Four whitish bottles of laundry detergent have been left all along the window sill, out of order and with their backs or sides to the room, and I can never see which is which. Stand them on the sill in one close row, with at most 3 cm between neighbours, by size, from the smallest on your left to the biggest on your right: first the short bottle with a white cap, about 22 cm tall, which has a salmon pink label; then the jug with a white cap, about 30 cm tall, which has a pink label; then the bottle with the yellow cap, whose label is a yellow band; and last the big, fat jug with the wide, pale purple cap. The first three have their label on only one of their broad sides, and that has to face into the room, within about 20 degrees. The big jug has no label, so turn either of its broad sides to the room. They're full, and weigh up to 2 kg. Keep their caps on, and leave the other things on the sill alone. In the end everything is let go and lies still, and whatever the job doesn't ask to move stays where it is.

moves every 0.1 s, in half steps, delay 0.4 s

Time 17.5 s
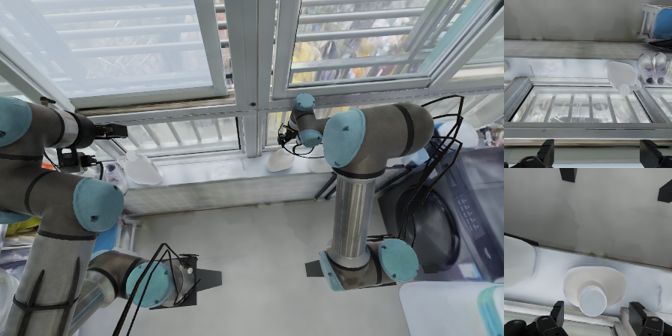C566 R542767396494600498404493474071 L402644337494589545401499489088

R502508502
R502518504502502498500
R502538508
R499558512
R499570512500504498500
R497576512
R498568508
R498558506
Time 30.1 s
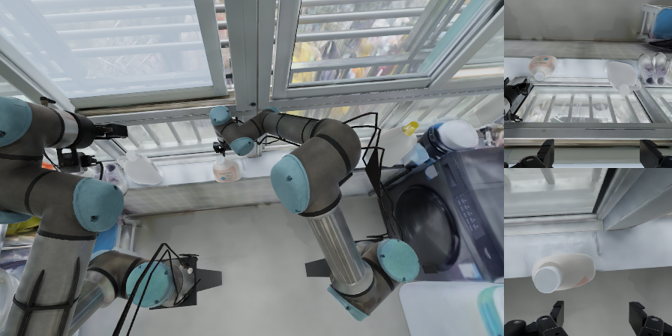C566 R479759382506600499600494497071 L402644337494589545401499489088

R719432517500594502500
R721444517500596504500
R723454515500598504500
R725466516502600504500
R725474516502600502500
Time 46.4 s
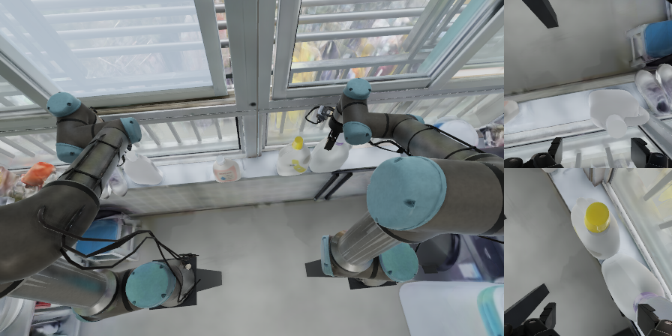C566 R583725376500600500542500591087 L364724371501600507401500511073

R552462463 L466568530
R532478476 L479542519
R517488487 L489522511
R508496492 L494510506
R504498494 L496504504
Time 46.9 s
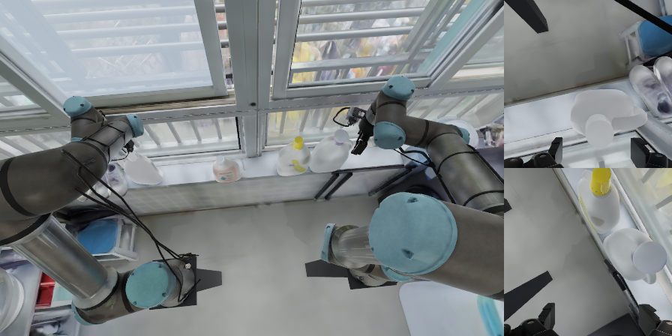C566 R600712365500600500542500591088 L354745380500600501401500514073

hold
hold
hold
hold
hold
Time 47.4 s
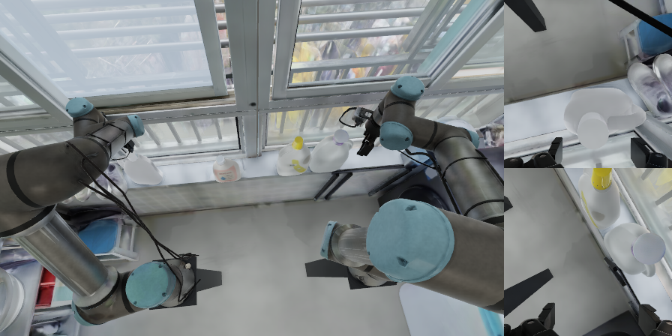C566 R602711364500600500542500591088 L353748382500600501401500514073

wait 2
L502508498
L504518500
L506542502502500498500
L506564502504500498500
L506580504
L506588504
L504580502
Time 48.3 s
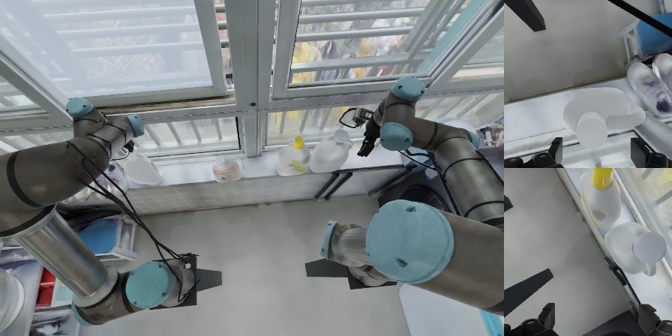C566 R602711363500600500542500591088 L353749382500600501401500514073

L504568500
L504554500
L504544500
L504532500
L502522500
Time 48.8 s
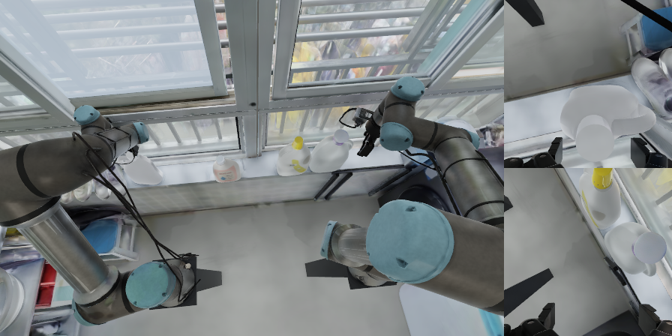C566 R602711363500600500542500591088 L353760383501600503401500514073

L502514498
L502508498
L502506498
L502504498
L502504498
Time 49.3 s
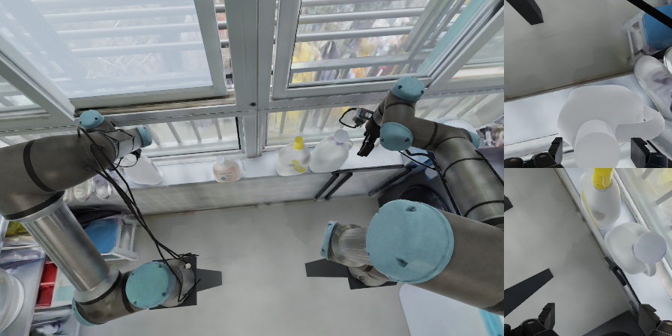C566 R602711363500600500542500591088 L353765383501600503401500514073

hold
hold
L500500500500500500460
L500500502500500500460
L500500502500500500460
hold
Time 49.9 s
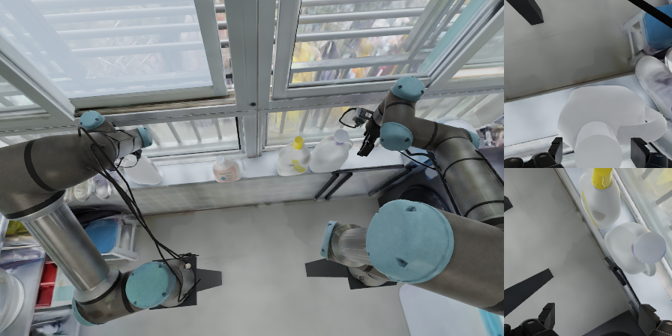C566 R602711363500600500542500591088 L354766382501600503401500514073

L500498502500500500460
L500498502500500500460
L500498500500500500460
L500498500500500500460
hold
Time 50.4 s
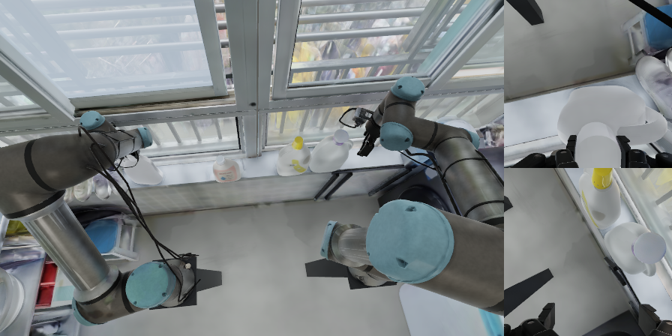C566 R602711363500600500542500591088 L354766382501600503401500514044

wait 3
L500496500
L500492500
L500486498
L500480498
L500476498
L500474496
L498480496
L498486498
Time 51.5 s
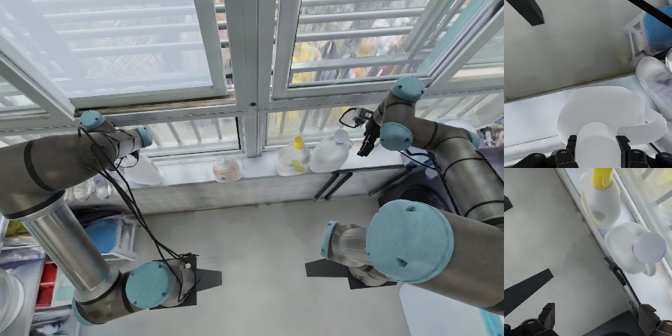C566 R602711363500600500542500591088 L354765382501600503401501514044

L498492498
L498496500
hold
hold
hold
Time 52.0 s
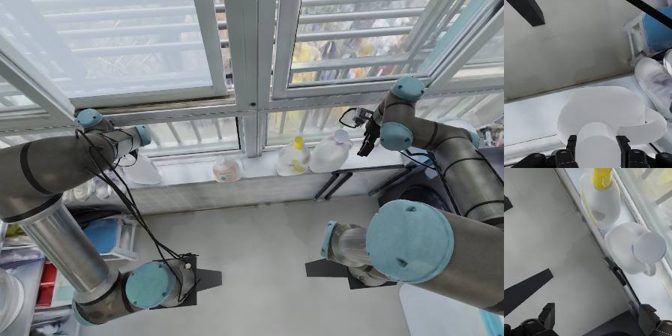C566 R602711363500600500542500591088 L354762382501600503401501514044

L508500492
L521498487
L546498471
L571498456
L602498436500480500490
L625498419498462502490
L633496414494434502490
L636496412492414500490
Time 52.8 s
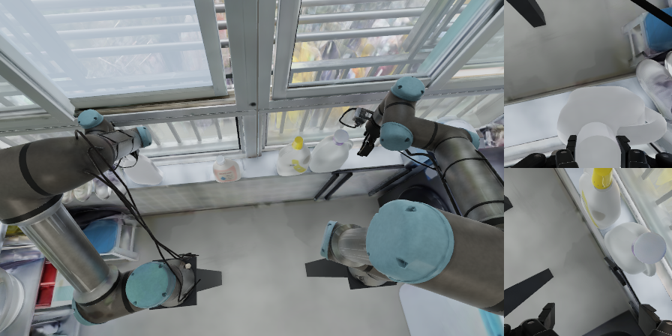C566 R602711363500600500542500591088 L357762379501600503401501514044

L631496414490390499490
L627498415490372497490
L623498417490356495490
L623498419490348495490
L625498425492342494490
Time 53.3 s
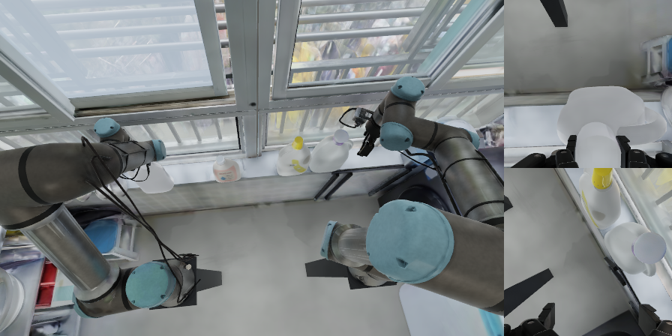C566 R602711363500600500542500591088 L376761368501600501401501485044

L628498430492340492490
L634498440495336490490
L639498446497332490490
L647498459499330490490
L652500467499326490490
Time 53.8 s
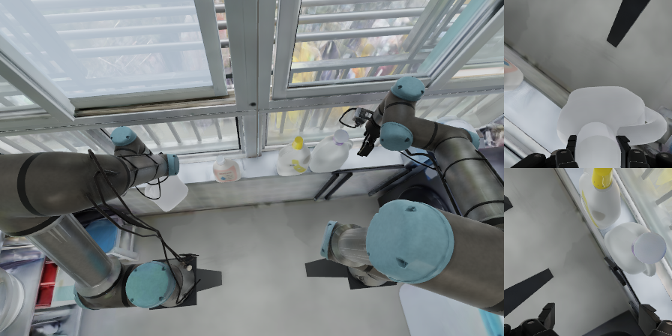C566 R602711363500600500542500591088 L394760356504600497438500422044

L658500479501320490490
L663500488500316492490
L669500496502310494490
L674500502502304494490
L680500507502300496490
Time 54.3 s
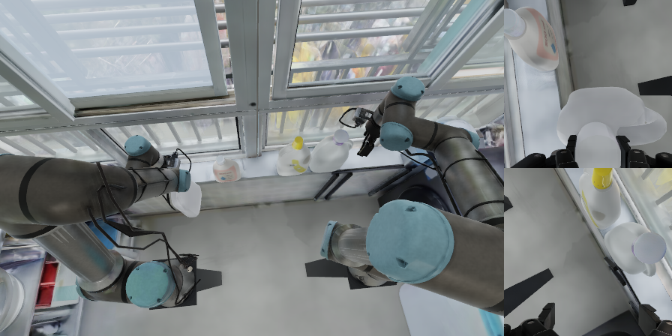C566 R602711363500600500542500591088 L412760350508600501507501400044

L688500511502296498490
L704500512500300500490
L717500515498304500490
L743500517496328500490
L767500520494350502490
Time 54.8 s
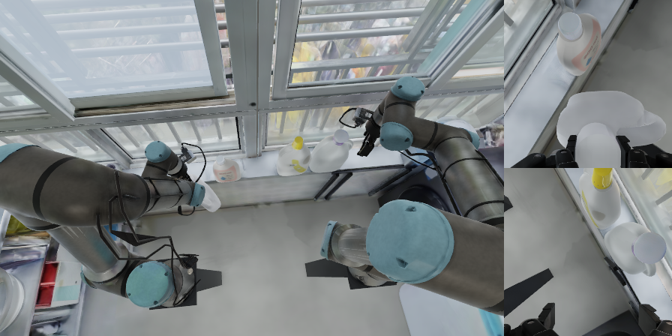C566 R602711363500600500542500591088 L429760350507600507569500428044

L787502519492380502490
L799502518490408501490
L787502521492436502490
L757502521492460502490
L698502532496480502490
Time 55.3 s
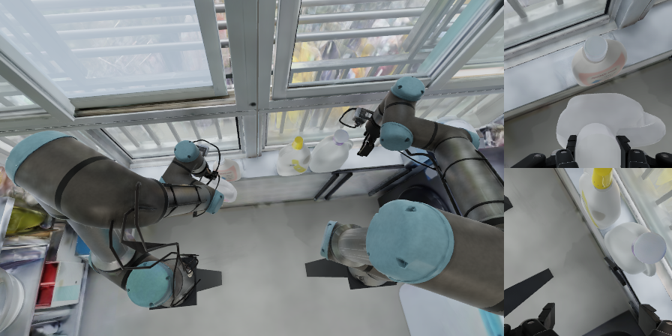C566 R602711363500600500542500591088 L452760353501600508599500484044

L654504545498490500490
L611506561
L582508575
L553508585
L532510594
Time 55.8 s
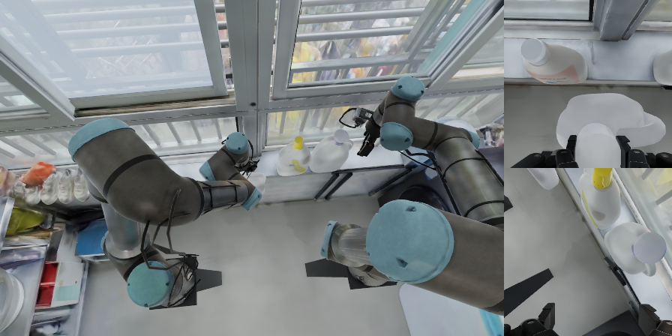C566 R602711363500600500542500591088 L490760357499600505599500511044

L516510599
L504510602
L498510602
L494510602
L495516588
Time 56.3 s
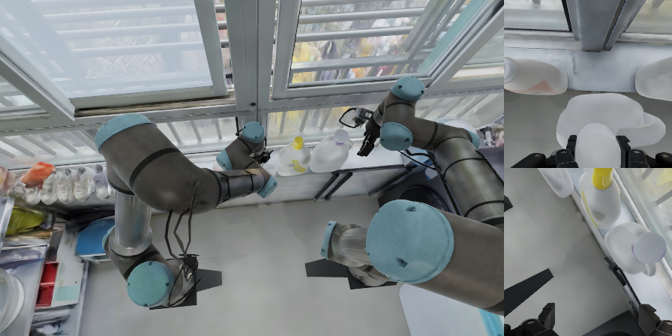C566 R602711363500600500542500591088 L500761369500600505599500512044

L496522572
L497526550
L498530532
L499524518
L499518510
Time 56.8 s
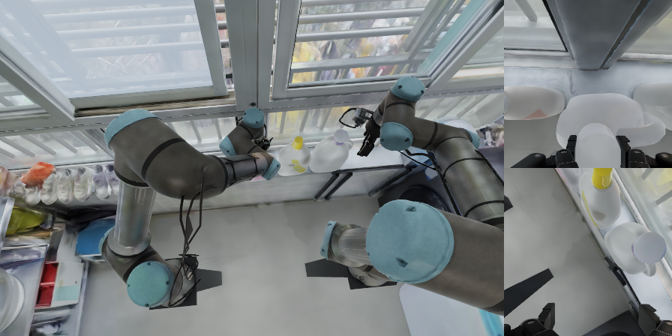C566 R602711363500600500542500591088 L500762384500600505599500512044

L502510506
L502506502
L502504502
hold
hold
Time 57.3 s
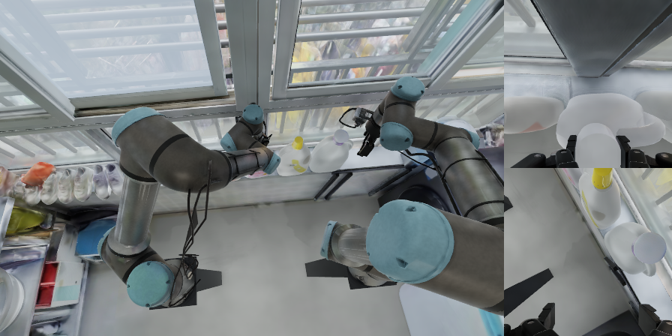C566 R602711363500600500542500591088 L499765388499600504599500512044

hold
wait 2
L500498498500500500528
L500498498500500500528
L500498498500500500529
L500498498500500500528
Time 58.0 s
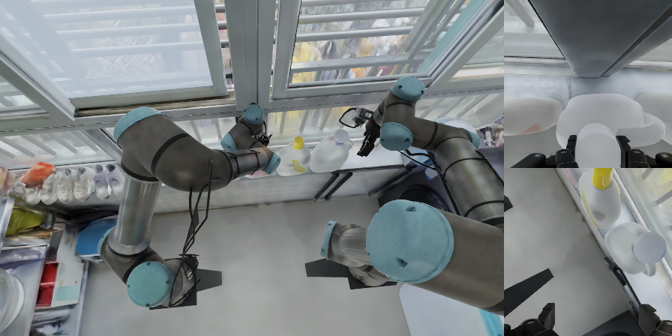C566 R602711363500600500542500591088 L499766388500600504599500512044

L498498498498500502521
L498500498498500502506
L499488490
L501474484
L504440466
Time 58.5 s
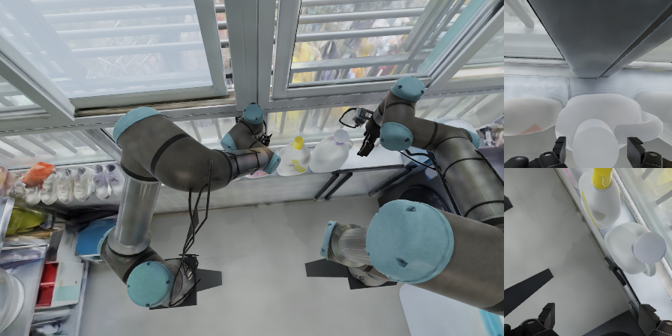C566 R602711363500600500542500591088 L500765388500600505599500512073

L505410448
L513374423498500500506
L520346403498500500506
L529330388496500500515
L533320378494500500515
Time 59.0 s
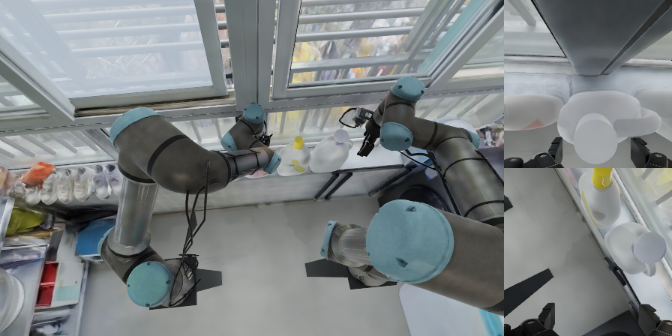C566 R602711363500600500542500591088 L500761385499600504599500512073

L535328382494500500510
L533340388494500498509
L527372409
L520400427
L513436453
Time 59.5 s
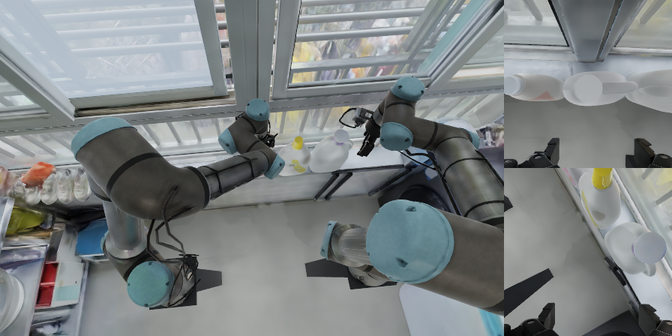C566 R602711363500600500542500591088 L504736370499600502599501512087

L508462470
L503480484
L502492492
L500496496
hold
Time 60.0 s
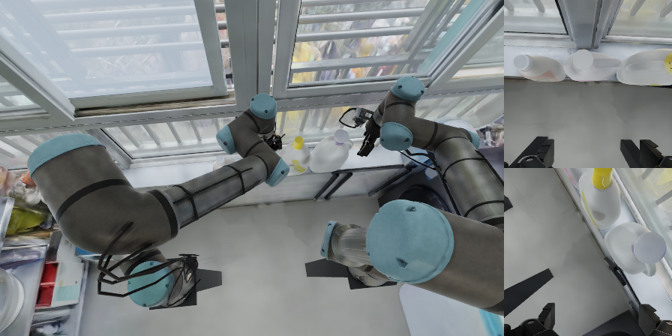C566 R602711363500600500542500591088 L507720359500600500599500512088

hold
hold
hold
hold
hold
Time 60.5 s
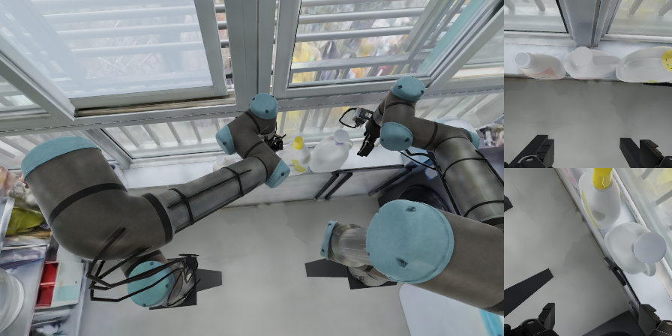C566 R602711363500600500542500591088 L508718357500600500599500512088

hold
hold
hold
hold
hold
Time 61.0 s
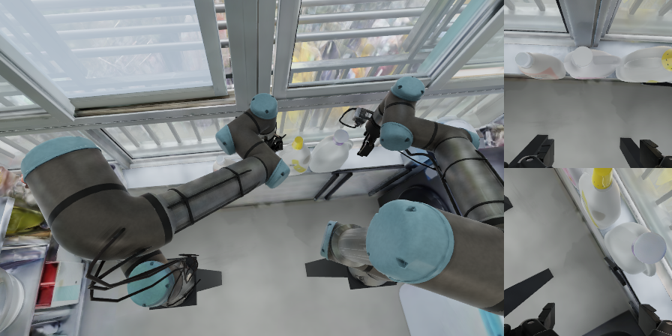C566 R602711363500600500542500591088 L508718357500600500599500512088

hold
hold
hold
hold
hold
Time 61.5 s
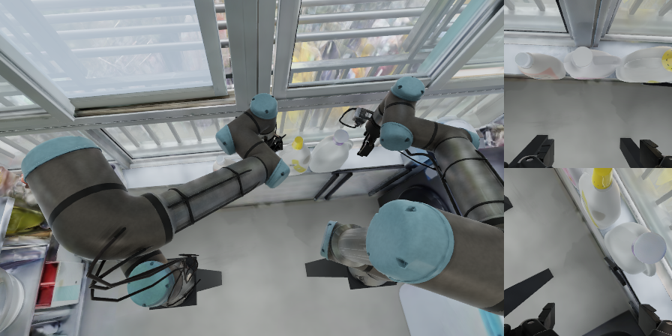C566 R602711363500600500542500591088 L508719357500600500599500512088

done
